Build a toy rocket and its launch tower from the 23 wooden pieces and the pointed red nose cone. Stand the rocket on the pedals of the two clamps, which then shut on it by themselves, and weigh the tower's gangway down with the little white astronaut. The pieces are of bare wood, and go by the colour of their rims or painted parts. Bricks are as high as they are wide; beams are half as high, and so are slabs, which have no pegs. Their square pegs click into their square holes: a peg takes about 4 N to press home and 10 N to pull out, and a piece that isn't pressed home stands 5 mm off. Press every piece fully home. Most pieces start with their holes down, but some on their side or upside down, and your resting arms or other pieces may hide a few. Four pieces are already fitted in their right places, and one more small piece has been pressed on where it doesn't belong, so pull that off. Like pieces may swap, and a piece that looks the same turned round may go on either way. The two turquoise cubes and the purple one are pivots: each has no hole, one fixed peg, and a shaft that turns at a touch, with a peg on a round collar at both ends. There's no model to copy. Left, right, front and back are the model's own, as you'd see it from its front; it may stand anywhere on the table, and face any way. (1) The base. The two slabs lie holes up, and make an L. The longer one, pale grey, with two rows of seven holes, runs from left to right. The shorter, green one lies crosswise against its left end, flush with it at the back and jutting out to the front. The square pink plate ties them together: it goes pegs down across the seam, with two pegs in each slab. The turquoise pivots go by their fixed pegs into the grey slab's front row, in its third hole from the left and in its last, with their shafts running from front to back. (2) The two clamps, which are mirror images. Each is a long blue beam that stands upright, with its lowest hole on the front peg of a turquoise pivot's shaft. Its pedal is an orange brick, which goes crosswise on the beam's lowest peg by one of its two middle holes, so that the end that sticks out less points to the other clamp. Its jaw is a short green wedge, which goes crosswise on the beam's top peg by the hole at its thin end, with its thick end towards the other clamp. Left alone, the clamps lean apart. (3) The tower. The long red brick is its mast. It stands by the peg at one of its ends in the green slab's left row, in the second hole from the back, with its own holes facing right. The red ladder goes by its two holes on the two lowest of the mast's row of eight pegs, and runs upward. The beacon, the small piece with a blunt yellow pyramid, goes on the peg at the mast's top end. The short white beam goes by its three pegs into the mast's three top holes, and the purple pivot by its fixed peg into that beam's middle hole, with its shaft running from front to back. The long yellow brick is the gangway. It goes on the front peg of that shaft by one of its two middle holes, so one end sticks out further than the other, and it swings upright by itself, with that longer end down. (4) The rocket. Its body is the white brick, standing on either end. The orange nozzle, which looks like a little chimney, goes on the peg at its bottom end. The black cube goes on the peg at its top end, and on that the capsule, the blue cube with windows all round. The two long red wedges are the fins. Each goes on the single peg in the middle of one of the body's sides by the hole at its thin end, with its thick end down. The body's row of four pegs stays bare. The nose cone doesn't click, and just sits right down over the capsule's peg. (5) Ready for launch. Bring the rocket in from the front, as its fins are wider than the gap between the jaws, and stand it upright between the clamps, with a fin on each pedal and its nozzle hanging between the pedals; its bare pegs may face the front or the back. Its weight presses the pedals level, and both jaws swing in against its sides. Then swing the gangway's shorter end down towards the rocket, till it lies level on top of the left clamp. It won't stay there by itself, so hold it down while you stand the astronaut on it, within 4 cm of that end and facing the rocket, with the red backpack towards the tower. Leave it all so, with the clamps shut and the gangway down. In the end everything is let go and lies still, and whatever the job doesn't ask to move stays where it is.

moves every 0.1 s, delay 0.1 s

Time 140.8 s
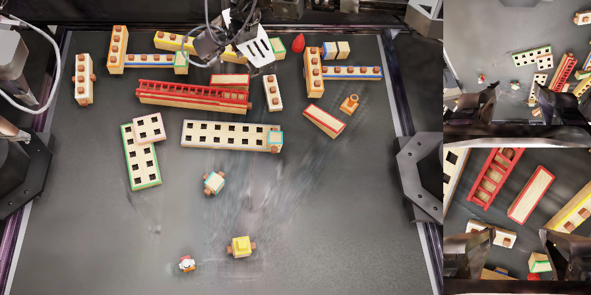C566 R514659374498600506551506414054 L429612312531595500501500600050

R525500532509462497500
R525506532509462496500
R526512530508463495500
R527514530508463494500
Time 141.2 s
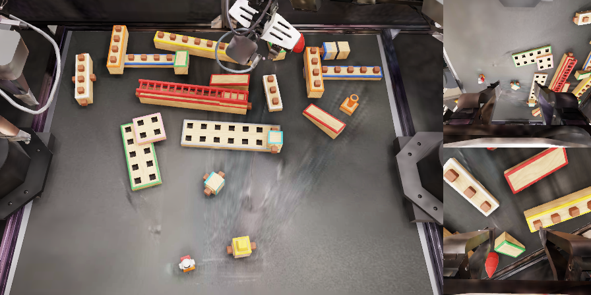C566 R521660385497599515587510451054 L429612312531595500501500600050

R527513526508466494500
R526512523508468494500
R522509518506472494500
R520509515505476494500
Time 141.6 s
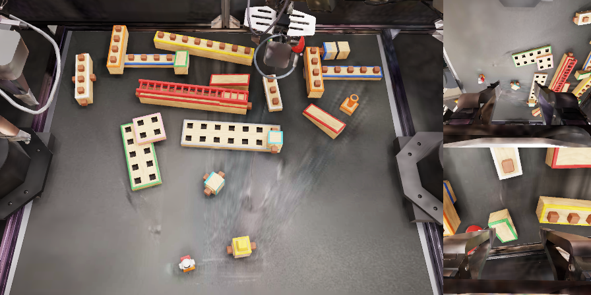C566 R529665394495598522600506495054 L429612312531595500501500600050

R517506511504483496500
R514505508503487497500
R510502505502493498500
R507500502501497499500
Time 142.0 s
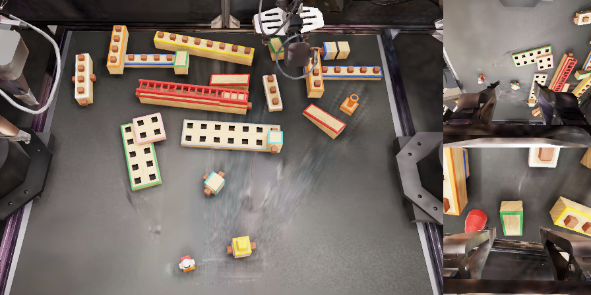C566 R533667398495597525599501517054 L429612312531595500501500600050

R505500500
R504500500
R505500500
R505500500
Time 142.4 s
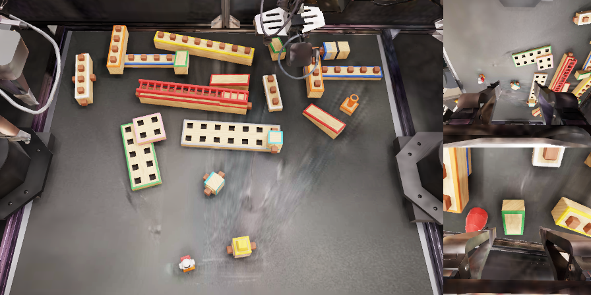C566 R534667398494597525598501519054 L429612312531595500501500600050

R504500501
R502500501
hold
hold
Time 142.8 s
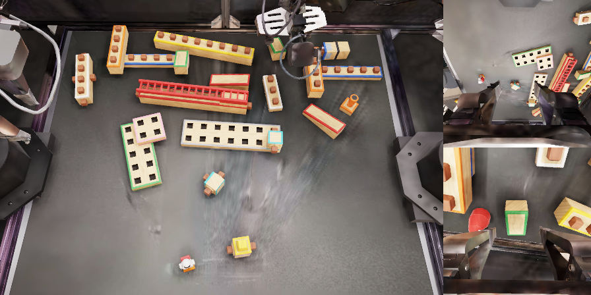C566 R535667398495597525598501518054 L429612312531595500501500600050

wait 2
R500508503500500499487
R500515504500500499487
R500516503499500499493
R501519503
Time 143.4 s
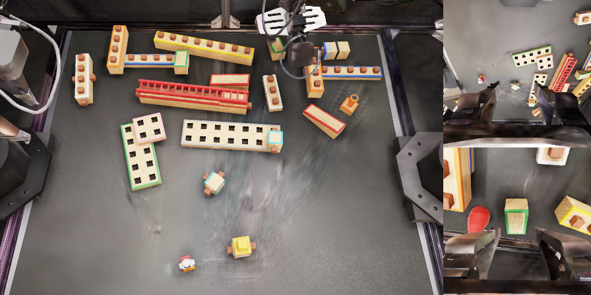C566 R534668399494596526598501519042 L429612312531595500501500600050

R501521503
R500522502
R499520502
R500517502
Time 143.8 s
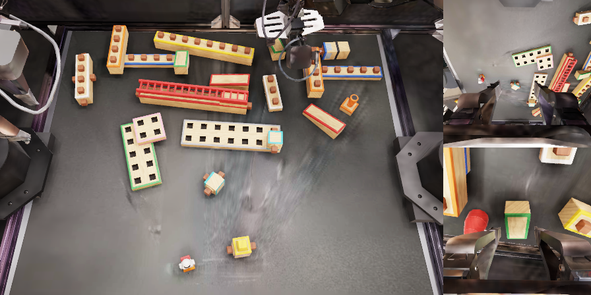C566 R534673400494596526598501519042 L429612312531595500501500600050

R501516501
R500515501
R499516502
R499516501
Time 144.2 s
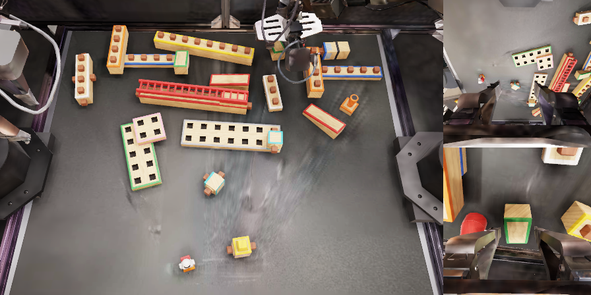C566 R534675401494597526598501519042 L429612312531595500501500600050

R500512502
R499509501
R499507501
R499507500
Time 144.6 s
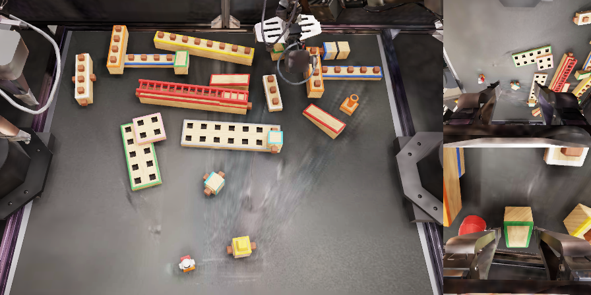C566 R534677401495597525598500519042 L429612312531595500501500600050

R499508500
R500507501
R499505501
R499502501
hold
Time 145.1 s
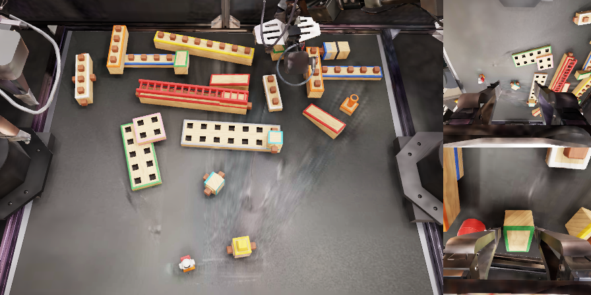C566 R534678401495597525598500519042 L429612312531595500501500600050

hold
hold
R498500500500500500460
R499500500500500500460
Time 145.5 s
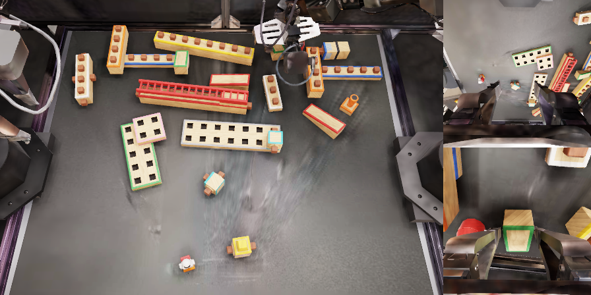C566 R534678401495597525598500519031 L429612312531595500501500600050

R500501499500500500470
R500500499500500500470
R500500499500500500470
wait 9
R500488500
R500476500
R499454501
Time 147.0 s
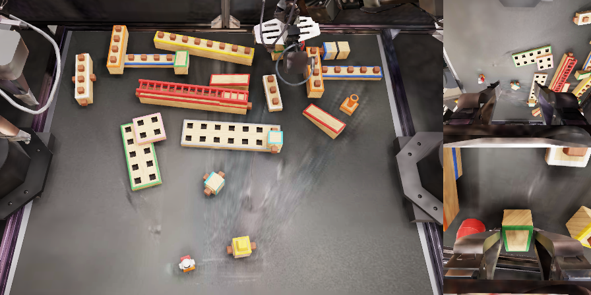C566 R535678401496597524598499518031 L429612312531595500501500600050

R497436504502501502490
R505433506500513505490
R516441505497524506490
R526462507495535507490
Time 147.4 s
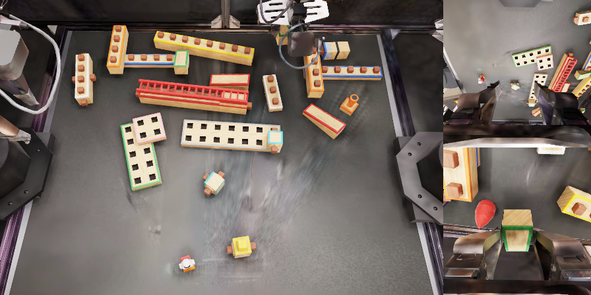C566 R537660401498598522600501505031 L429612312531595500501500600050

R531481508495540507490
R532494507495541506490
R533498504494541505490
R533500501494541505490
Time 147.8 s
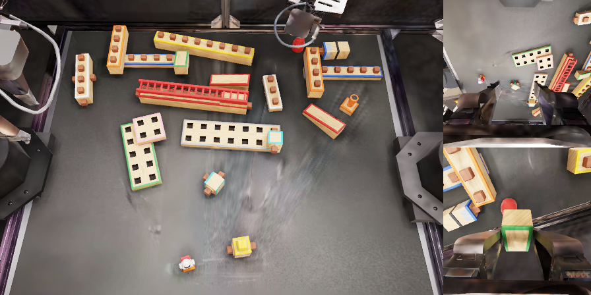C566 R546657402501599517592506461031 L429612312531595500501500600050

R532501500494542504490
R532500499495542503490
R531500498495542503490
R531500497495542503490
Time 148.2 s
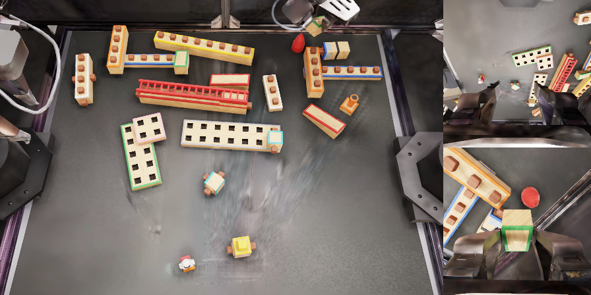C566 R558659402505600508558504419031 L429612312531595500501500600050

R531500496495542502490
R530499495495542502490
R529499494496541501490
R529499494496542500490
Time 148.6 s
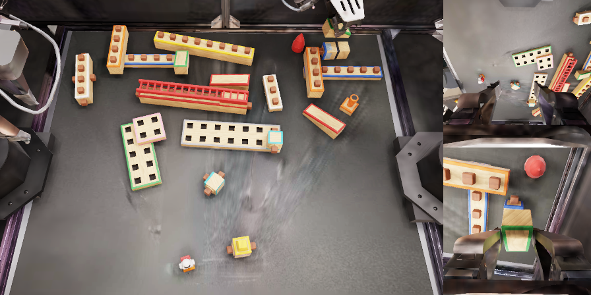C566 R568660400506600499509499400031 L429612312531595500501500600050

R527500493496542500490
R527499492496542499490
R526499491495541499490
R526499490495541498490
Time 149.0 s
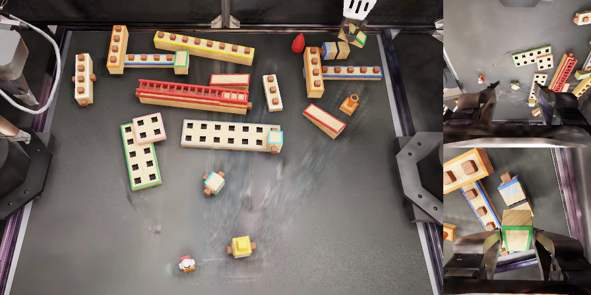C566 R578662397506599491456494410031 L429612312531595500501500600050

R525499490495542497490
R524499489495542497490
R524498489495541496490
R521498489495539496490
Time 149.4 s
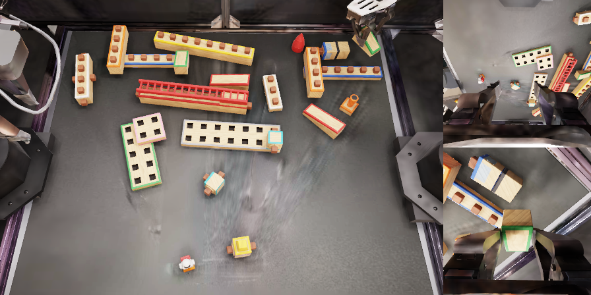C566 R586662393504598482417493445031 L429612312531595500501500600050

R520499489495537496490
R517507490496531496490
R514513492497527497490
R509519495498518498490
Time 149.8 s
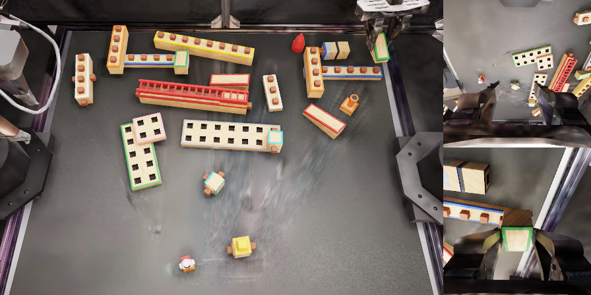C566 R592664389501597475401497486031 L429612312531595500501500600050

R506522496498512499490
R504517498499506499490
R503510499499503500490
R502505499
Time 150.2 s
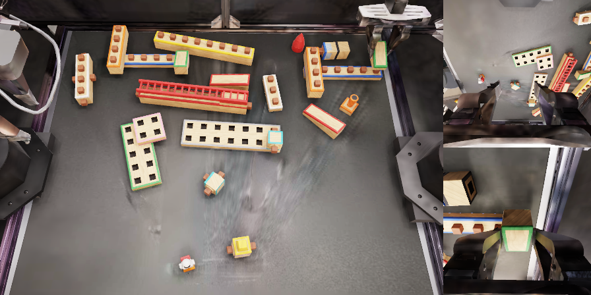C566 R594669388499597474400499500031 L429612312531595500501500600050

R502504499
R502504499
R502504499
R502503499
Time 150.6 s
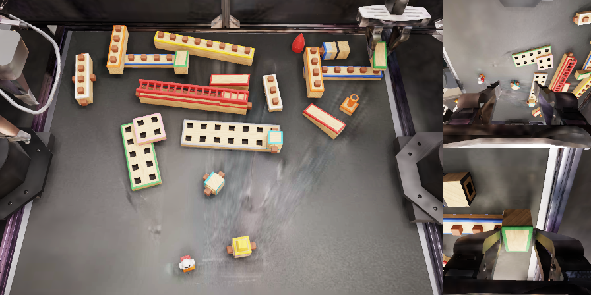C566 R594670388499596474400499501031 L429612312531595500501500600050

R502501499
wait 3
R499499498
R499497498500499499490
R499496497500499498490
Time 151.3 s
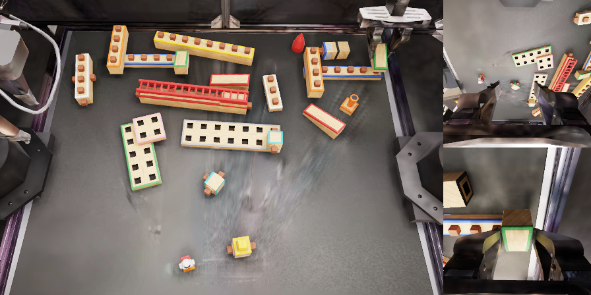C566 R594670387499596473400499501031 L429612312531595500501500600050

R499494497
R498494497501500498490
R497493497
R497493499
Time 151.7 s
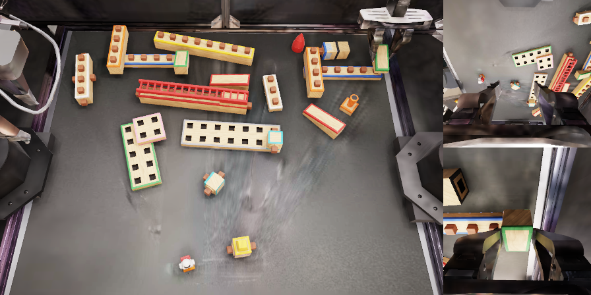C566 R595670386500596471400501502031 L429612312531595500501500600050

R497493500
R497496500
R497498501
R497499502
R496500501
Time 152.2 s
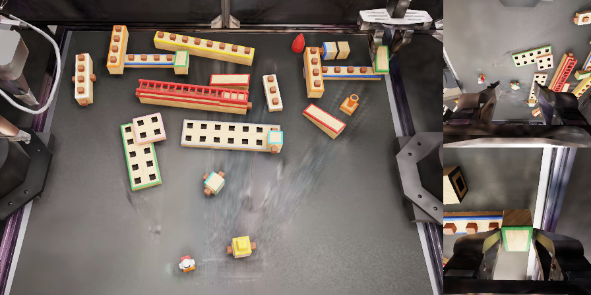C566 R595671386501596472400501502031 L429612312531595500501500600050

R497499501
R496499500
R497498500
R497498500
